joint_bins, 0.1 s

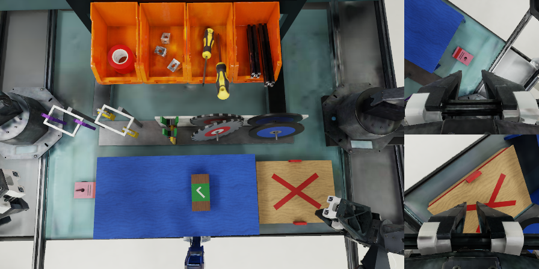R joints 73 -5 41 -27 52 30, -256 -311 95, 2 37 -93, 51 79 33, 17. L joints -56 -30 32 1 73 -1, -212 328 238, -22 -14 -97, -56 83 0, 32. Camera -147 -6 682, 16 -2 -99, -2 -100 2

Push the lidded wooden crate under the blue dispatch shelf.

134 125 133 126 129 96 73 128 128 128 128 128 128 142
